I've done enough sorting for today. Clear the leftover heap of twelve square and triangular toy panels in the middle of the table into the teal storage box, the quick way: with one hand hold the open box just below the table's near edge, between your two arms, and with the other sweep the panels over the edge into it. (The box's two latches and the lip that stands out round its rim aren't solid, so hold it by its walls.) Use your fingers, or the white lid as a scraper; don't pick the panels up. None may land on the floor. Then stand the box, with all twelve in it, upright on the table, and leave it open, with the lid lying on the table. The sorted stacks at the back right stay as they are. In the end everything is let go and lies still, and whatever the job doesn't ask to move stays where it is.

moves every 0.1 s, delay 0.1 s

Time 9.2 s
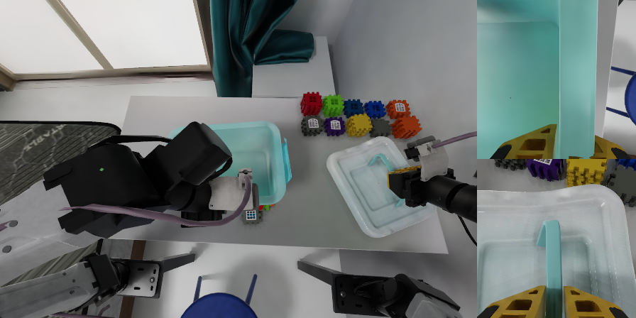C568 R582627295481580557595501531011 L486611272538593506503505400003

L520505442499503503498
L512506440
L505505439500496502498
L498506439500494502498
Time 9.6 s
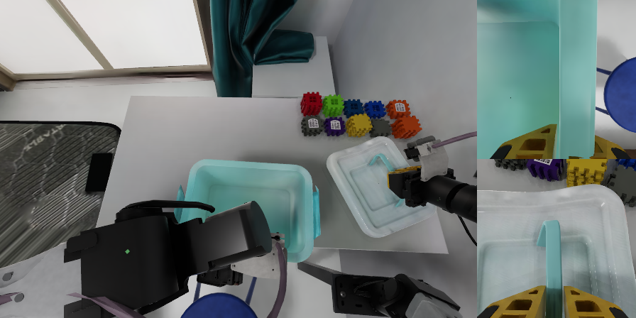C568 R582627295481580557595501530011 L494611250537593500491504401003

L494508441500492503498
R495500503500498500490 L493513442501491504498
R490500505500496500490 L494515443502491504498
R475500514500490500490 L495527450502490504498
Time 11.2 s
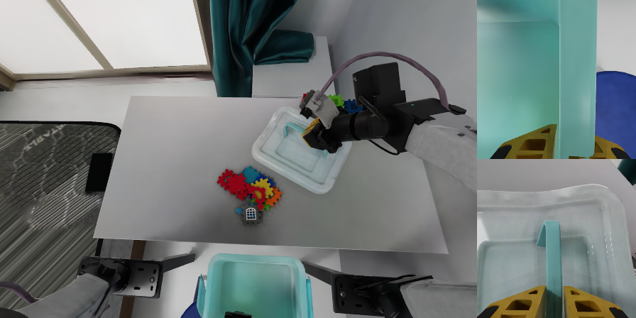C568 R530625323448581529554504584011 L499660207541591498496500400003

R440502531503473500490 L480549522507499507498
R440504531503473500490 L480535533506499507498
R440505530503473500490 L480523541506499507498
R451517524503476501490 L481515546506500507498
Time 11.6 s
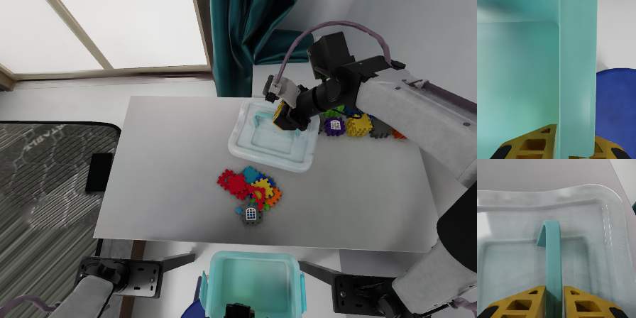C568 R511624334443581514530505595011 L499671209540592499497500400003

R461528519504480501490 L482512541505502506498
R479536508502487500490 L483510530504503505498
R489538503501492500490 L484508522504503504498
R494529500501495500490 L484507513503503504498
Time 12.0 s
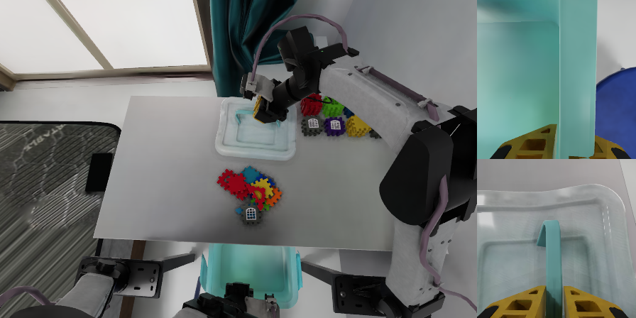C568 R501630340440580507515502599011 L498673220538592502499503400003

R496527496499496500490 L484507510502502504498
R498527492497496499490 L484507509502501504498
R498526492496497498490 L484507509502501504498
R498524492496497498490 L484506510503501504498
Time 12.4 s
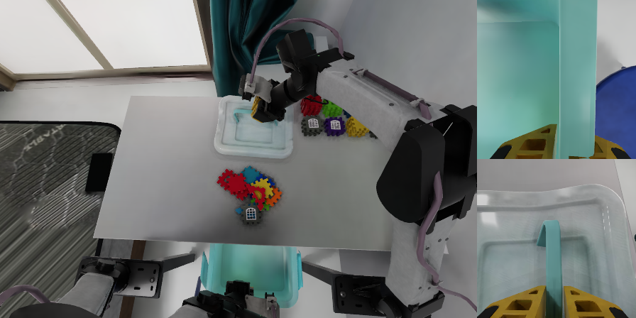C568 R500632341439579508513500599011 L498673220538592501497503400003

R499523492497497498490 L484506510503500504498
R498522492497497498490 L487505508502500503498
R499522492497497498490 L493502505
R499519494497497499490 L497500503
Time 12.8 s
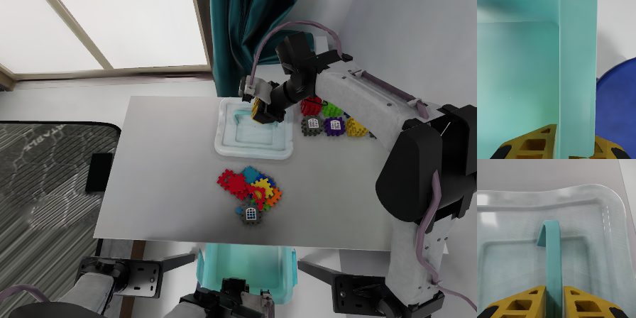C568 R500634341440579507512501599011 L495674222536593502496504400003

R499513496
R499505498
hold
R499498500 L499501501
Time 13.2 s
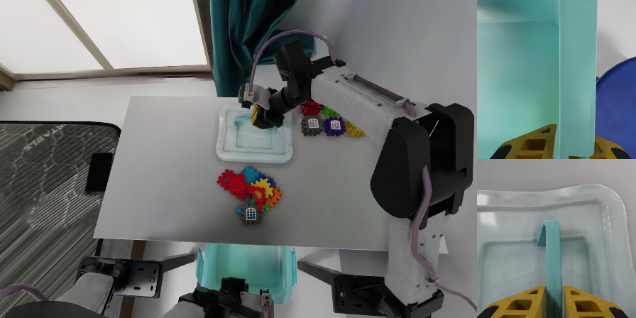C568 R500638339440580504510503599011 L495674222536593502496504400003

hold
hold
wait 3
R495506501
R491514503501501500490
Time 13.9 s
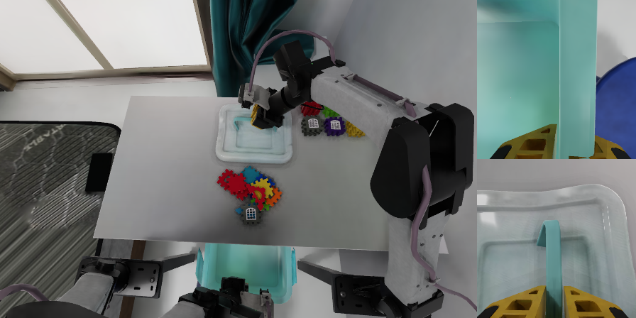C568 R499638339440580504510502599011 L495674223536593503496505400003

R493519501
R498525497498502498490
R502520493497502497490
R503512491498503498490
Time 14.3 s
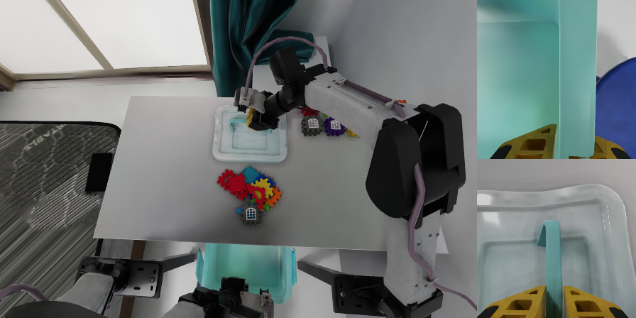C568 R496642340439579506508500600011 L495674223536593503496505400003

R502507483499502498490
R502504474500502497490
R502504467499502496490
R502504466499502496490
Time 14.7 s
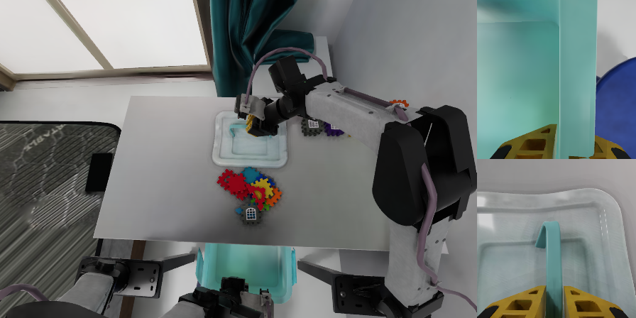C568 R496643335437577507508498600011 L495674223536593503496505400003

R504504468499503495490
R505504468498504495490
R505504469498504495490
R505504469498504495490
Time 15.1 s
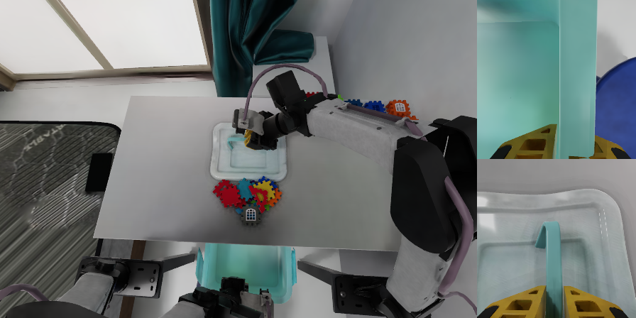C568 R494643325437577506507498600011 L495674223536593503496505400003

R505504469498504495490
R505504469499504496490
R505503470499504496490
R505502472499504497490
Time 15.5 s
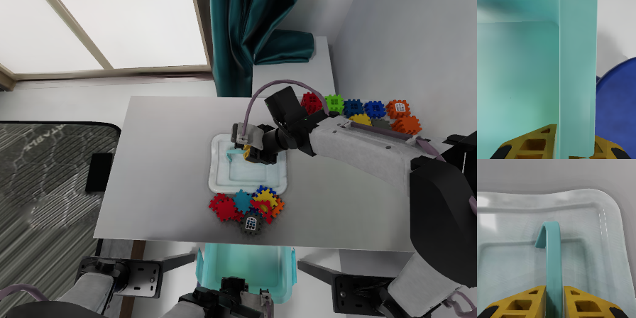C568 R494643315437577506507498600011 L495674223536593503496505400003

R505502479498504497490
R506501485498504497490
R506501492499505497490
R506501495499505497490
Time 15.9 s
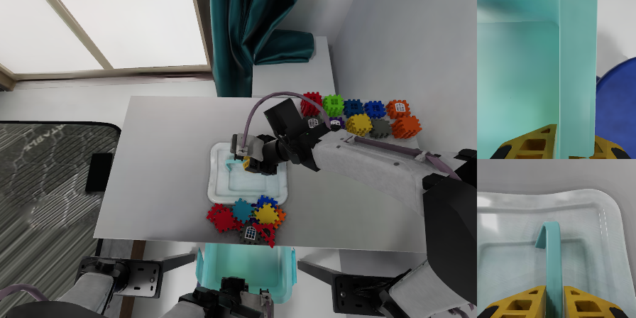C568 R494643308436577506507498600011 L495674223536593503496505400003

R506501497499504496490
R506501498499504496490
R505501499499504497490
R505501499499504497490
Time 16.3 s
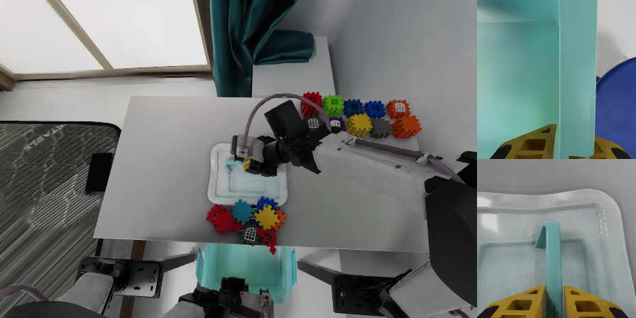C568 R494643308437577506508498600011 L495674223536593503496505400003

R506501499499503497490
R505501500499503497490
R504501501500502498490
R503501502
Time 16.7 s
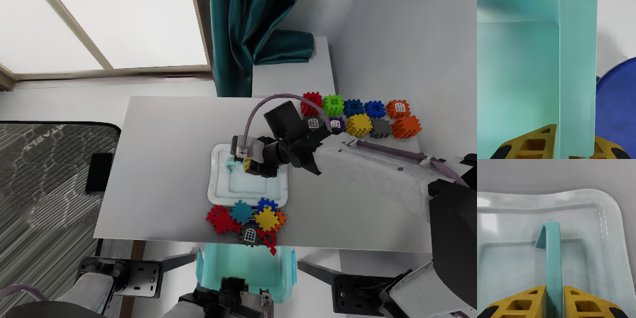C568 R494643307438578507509498600011 L495674223536593503496505400003

R503501502
R502501502
R502501502
R502501501
R502501502
R502501501
hold
R501500497501500499490
R500499494502500499490
R500500488503500499490
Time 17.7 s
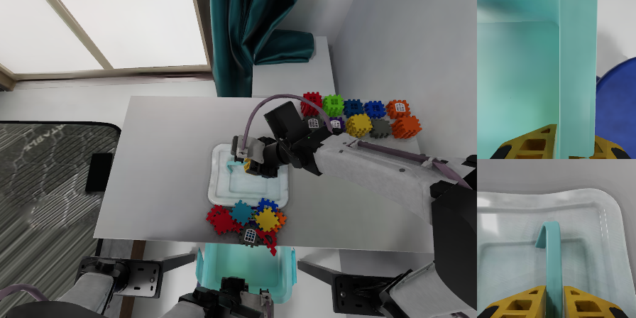C568 R495643307438578507510498599011 L495674223536593503496505400003

R498501483503500498490
R496501479503498499490
R494501477503497500490
R494501482502497501490
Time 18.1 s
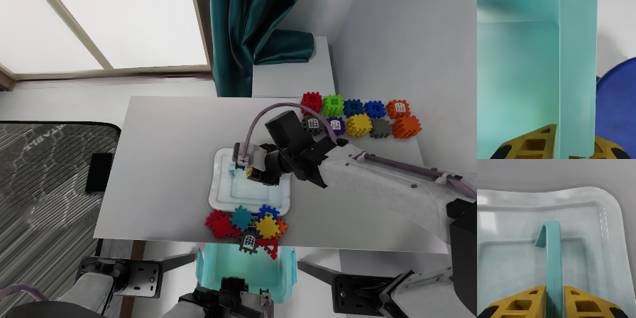C568 R496643302440580510513497599011 L495674223536593503496505400003

R494500486502497502490
R494499491501496502490
R493499493501496502490
R493499495501495501490
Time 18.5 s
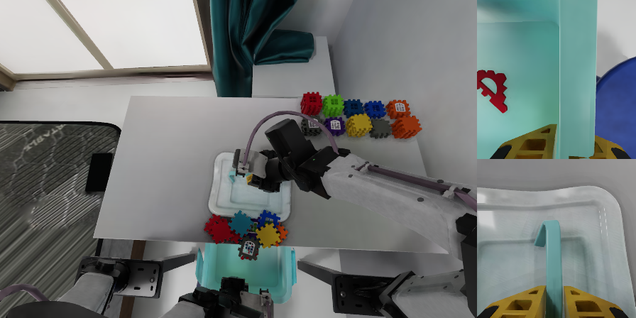C568 R496643299441580512514496599011 L495674223536593503496505400003

R493500495501495501490
R493499495501495502490
R493499495501495502490
R493499495501496501490
R494499496501496501490
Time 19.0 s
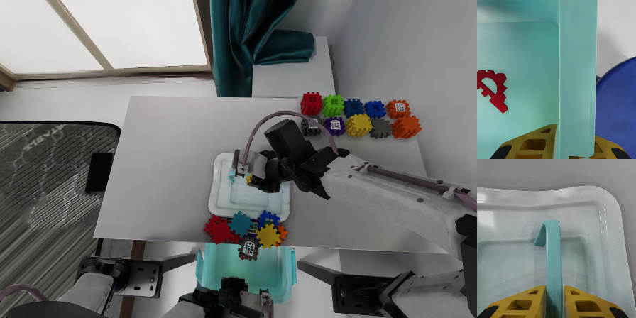C568 R496643299441580512513496599011 L495674223536593503496505400003

R496499498501497502490
R498499500
hold
hold
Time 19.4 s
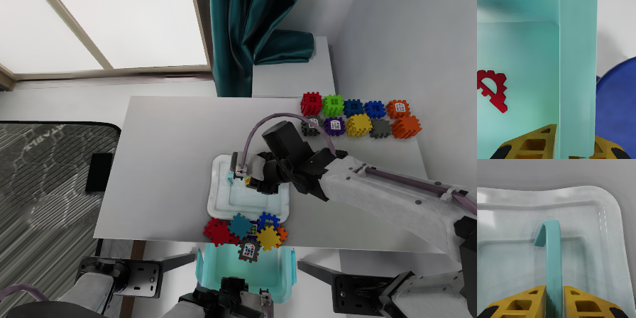C568 R495643298440580511511495599011 L495674223536593503496505400003

hold
hold
hold
hold
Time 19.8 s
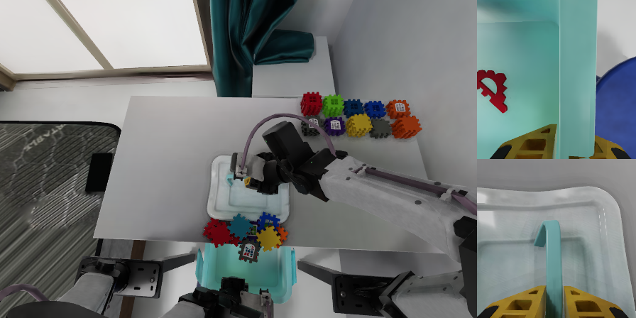C568 R495643297440579510510495599011 L495674223536593503496505400003

hold
hold
R498500500501499499490 L495500501
R496499499501497498490 L490500501
R491499497502491498490 L487499501
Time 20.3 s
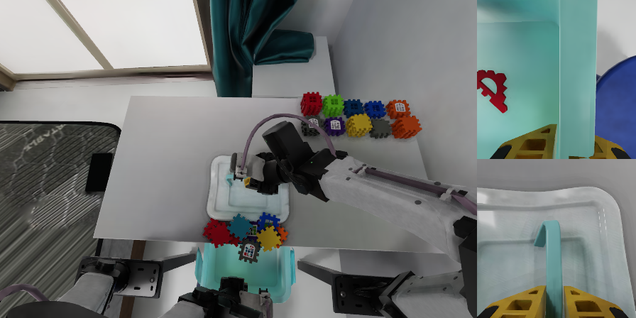C568 R494643297439579510509495599011 L493675223534594503496505400003

R485500494503486498490 L490496499
R479499492503481499490 L499492498499500496498
R477499489503479499490 L505490497499500495498
R480499488502480499490 L510489496499500495498
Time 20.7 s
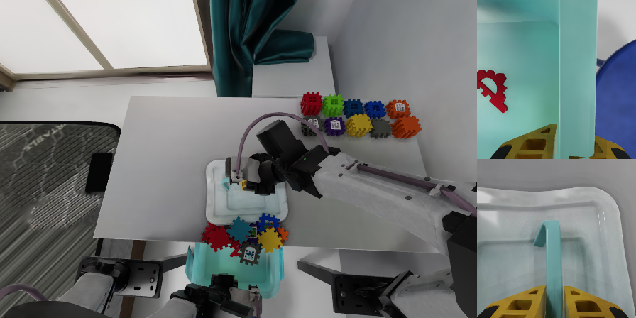C568 R491643295439579503496493600011 L487677224531595504497505400003

R482499488502481500490 L510489496499500495498
R486499491502485500490 L510490496500500495498
R488498493501489500490 L510490496500501495498
R491498497501493500490 L508492497500501496498
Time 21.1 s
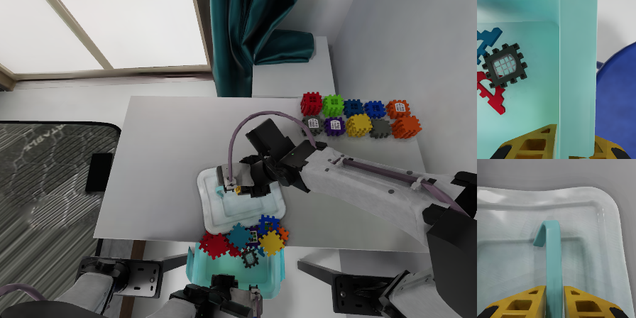C568 R487643292439579493479493598011 L488676224532595504497505400003

R493499499501496500490 L506495499
R494499500 L504497499
R495499501 L502498500
R495499501 L502498500
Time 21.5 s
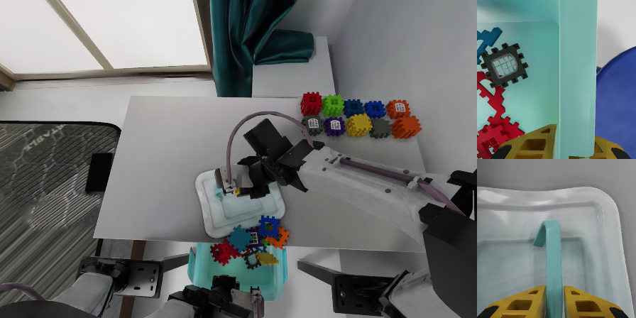C568 R486643291439579491476492597011 L489675224535594503497505400003

R495499501 L502499500
R495499501
R497499501
R499499502
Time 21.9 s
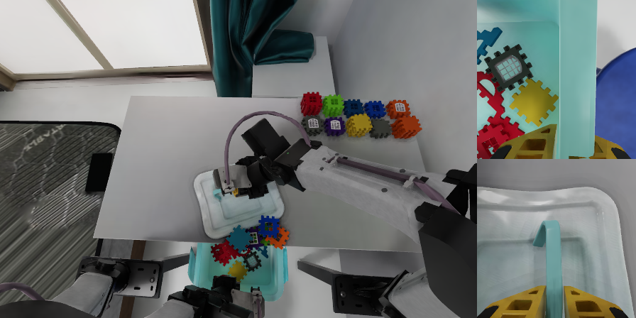C568 R485643291439579490474492596011 L489674224535594504497505400003

R500499502
R500499502
R500499502
R500499502
R500499502
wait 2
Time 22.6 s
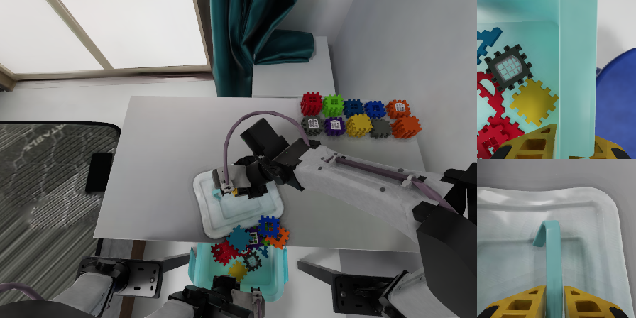C568 R485643291439579490474492596011 L489674223535594504497505400003

hold
L504500500
L507500499
L516500499
L521501500
R503499499501503500490 L523504500
R506498498502505500490 L520507501500500503498
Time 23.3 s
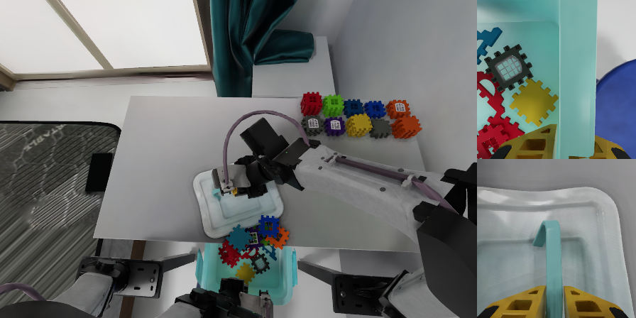C568 R485643291440579490474492596011 L496672222538592503496505400003

R512499493502510500490 L514508503500499503498
R520500486501515499490 L510508504500499503498
R527502479500520499490 L503508503500499504498
R531503474499524499490 L499508503500499504498
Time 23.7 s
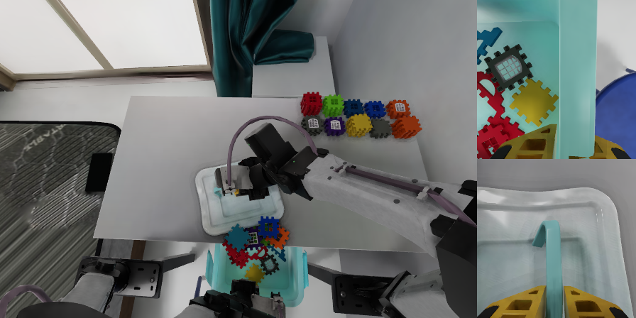C568 R487642291438578500484487598011 L502672221539592503495505400003

R534504472498527498490 L497508504500499504498
R534503472497529498490 L496508504499499504498
R524492473507522498490 L496508504499499503498
R514481474518515498490 L496508503499499503498
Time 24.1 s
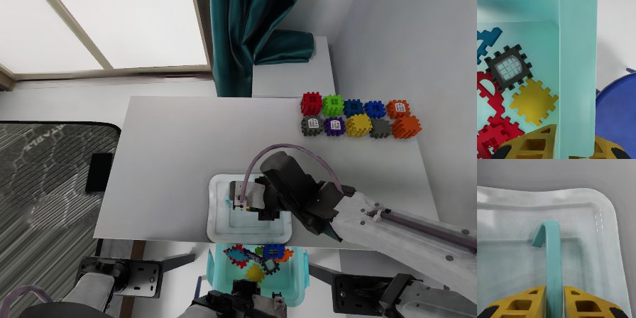C568 R495642282440579516507485599011 L502673222538593503496505400003

R507472476526509497490 L497506502
R507469480530508497490 L499502501
R509469483532508497490
R511470484533508497490
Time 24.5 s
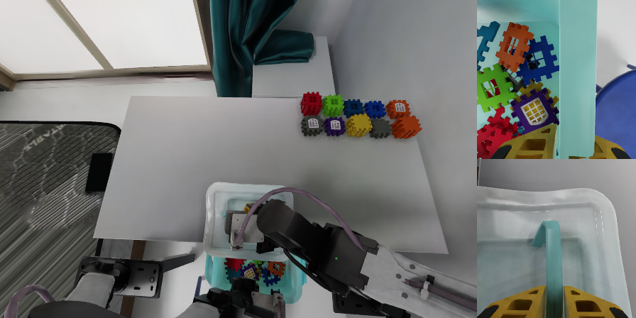C568 R493633270442573537509461592011 L501674223536593503496505400003

R514476496524508498490
R515482508515509498490
R518488533499508499490
R516489551486505501490
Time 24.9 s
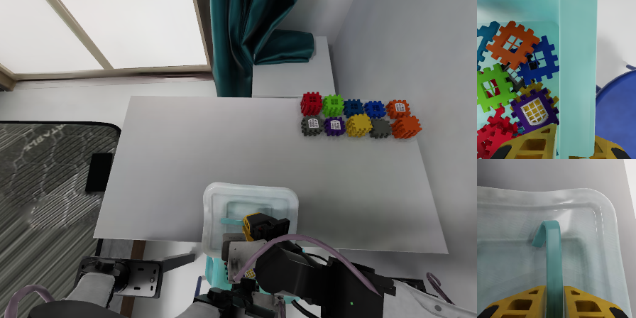C568 R495626267446565553511443581011 L502674222536593503496504400003

R519485557479505508490
R519488547476503512490
R532502525476505512490
R541509512478510513490
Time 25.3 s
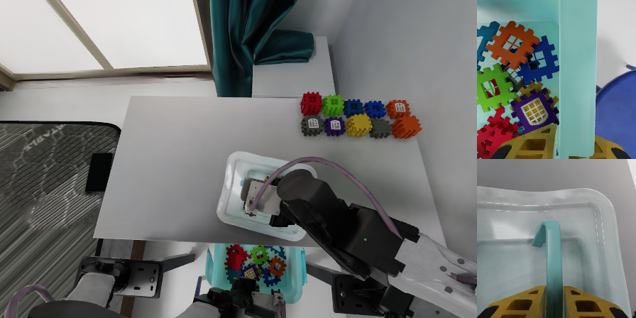C568 R506625288453575547527461588011 L502674222536593503496504400003

R547509506481514514490
R554510504482518514490
R558513500484520512490
R558513499486522511490
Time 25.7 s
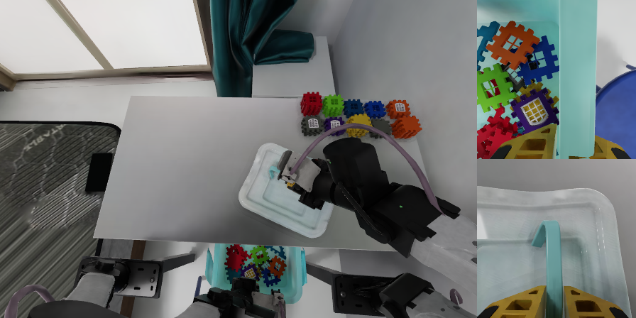C568 R525628294456579542548481586011 L502674222536593503496504400003

R559511497490524509490
R559509498493525507490
R559506496497527504490
R558506495500528501490
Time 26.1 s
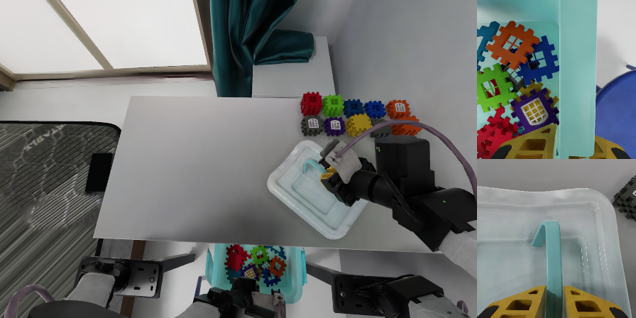C568 R546631297465581547573492568011 L502674222536593503496504400003

R558505494502528499490
R561506494503529496490
R557510493502524496490
R553513493502519497490
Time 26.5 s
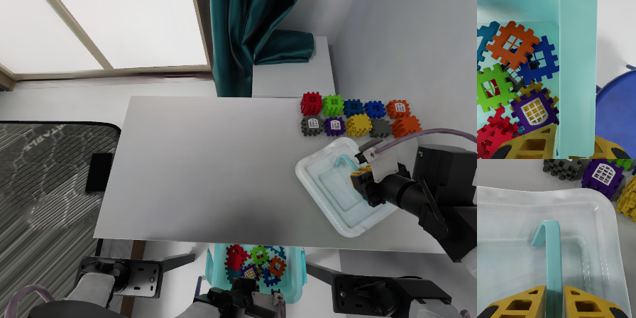C568 R566630297482580557590489543011 L502674222536593503496504400003

R543516493501511498490
R534519492500503499490
R518525492
R505529492499495501490
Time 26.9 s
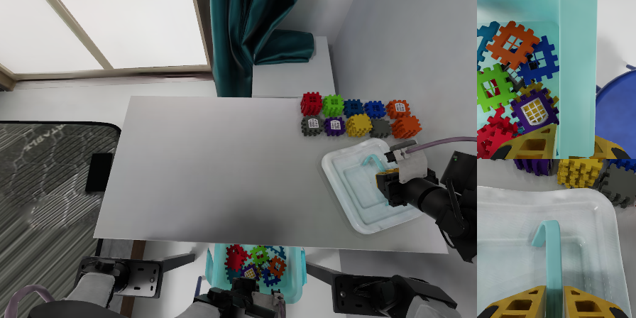C568 R582633297496579561595485526011 L502674222536593503496504400003

R495527492499494502490
R494523491499496502490
R495517492500497502490
R495514492500497502490
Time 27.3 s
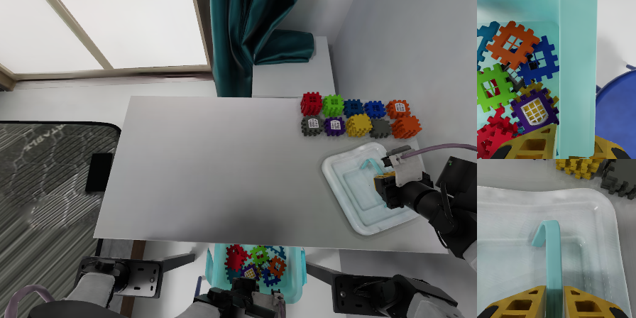C568 R583639297495579561595484529011 L502674222536593503496504400003

R495511492499497502490
R496510492499498503490
R496508493500498503490
R496508493500498502490
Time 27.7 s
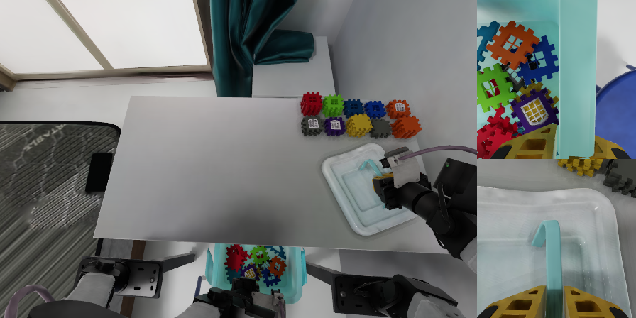C568 R583640297494579561594485529011 L502674222536593503496504400003

R495508493500498502490
R495508492499498502490
R496505494
R498502498
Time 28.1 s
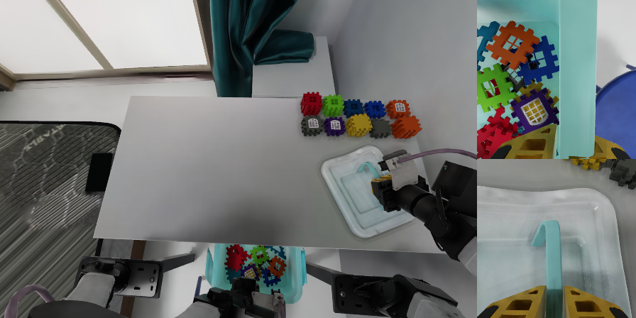C568 R582642295493580560594486530011 L502674222536593503496504400003

R499501498
hold
hold
hold
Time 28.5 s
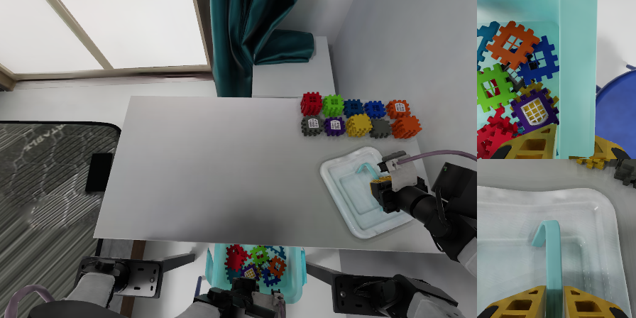C568 R582642295491580560594487531011 L502674222536593503496504400003

hold
R501500500500500500517 L500501496
R501500500500500500517 L500501492
R500500500500500500531 L499501482
R500500500500500500518 L500500474
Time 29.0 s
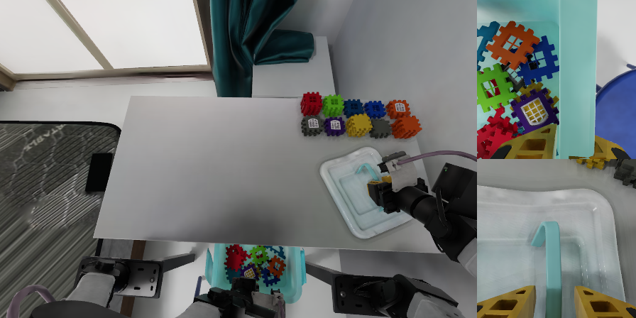C568 R582642295491580560594487531031 L501675222535594503496505400003

R500495498500500500509 L500497465
R500489496 L500496464
R502475491 L501481476501497499498
R504461490 L501469488501496498498
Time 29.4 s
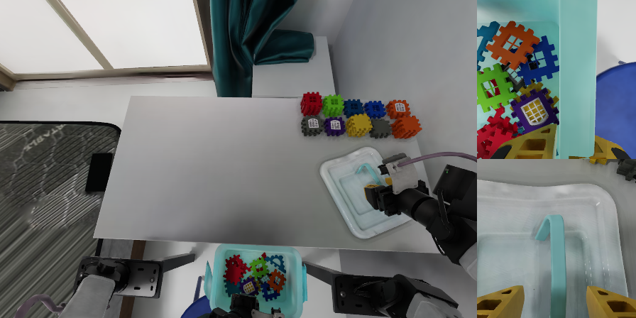C568 R581642292491581558594488531044 L500674212533594502493504400003

R507444498505500499500 L504447496501496496498
R509433506508499498500 L512427495499497492498
R510432510507499498500 L517416492498498490498
R511434512506499498500 L517415491498499490498
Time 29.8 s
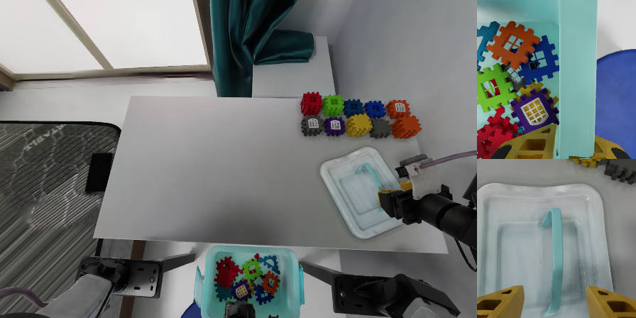C568 R583628287491582556595490530044 L497661212528596505496506400003

R510439514505499498500 L513419493499499492498
R510444513505499499500 L510421494499499493498
R507458511503499499500 L510421495499499492498
R506469509503499499500 L510419496498499492498
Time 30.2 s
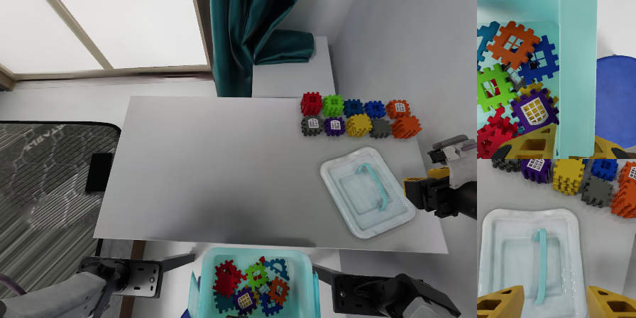C568 R586611289492580559595488530044 L499638211528596505496506400003

R503481507 L508433514498499492498
R502487505 L507447532498500492498
R502490505 L502469550499500494498
R502490505 L499482558500502495498
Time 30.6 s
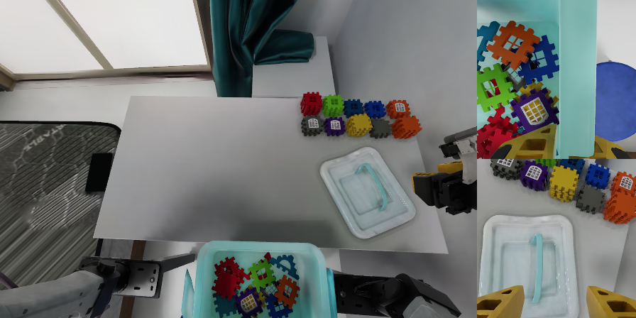C568 R586607290492580560594487530044 L501620217532595504499505400003

R502490505 L496490557500504496498
R502490505 L492497556500506498498
R501493504 L492501554500507499498
R500496502 L493500553500508498498
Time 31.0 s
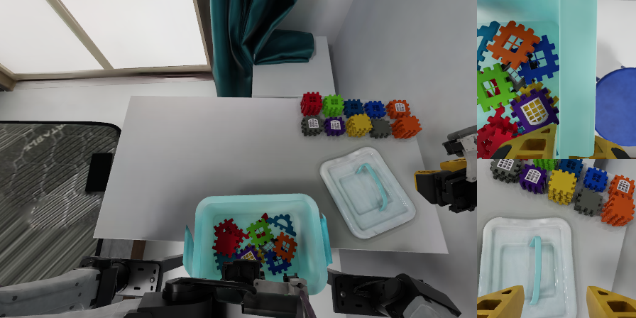C568 R587605291492579560594486530044 L500617240533594506503505400003

L494500552499508497498
L495501551499508497498
L497508542499508498498
L500515534499508498498
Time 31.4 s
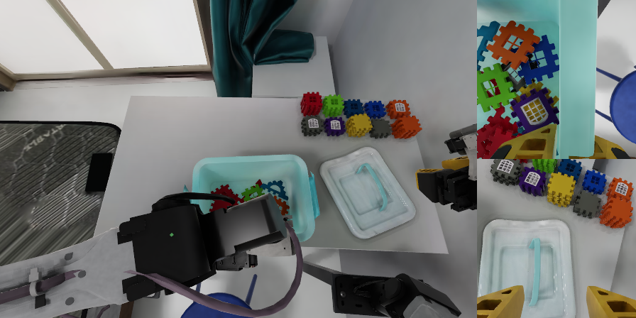C568 R587605291492579561594486530044 L497618261533594506504505400003

L504521516499508497498
L503526503498507498498
L499527492497506500498
L497524491496504500498
